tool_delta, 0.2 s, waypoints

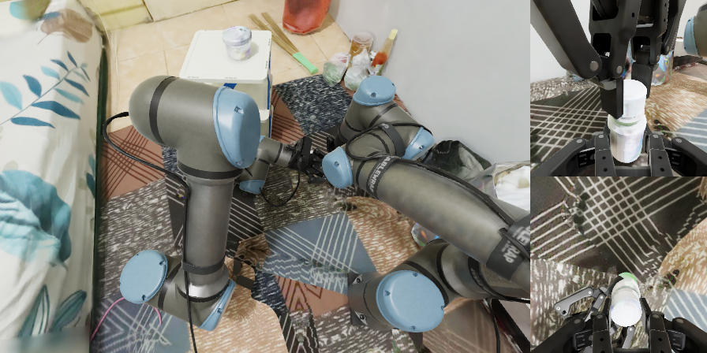R 213 656 388, 0 100 0, 52 0 -85, 38. L 217 711 388, 93 29 -23, -24 0 -97, 38. Camera 790, -4 88 47, 100 4 0

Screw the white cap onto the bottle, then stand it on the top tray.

R500500500500500500513 L500500500500500500462
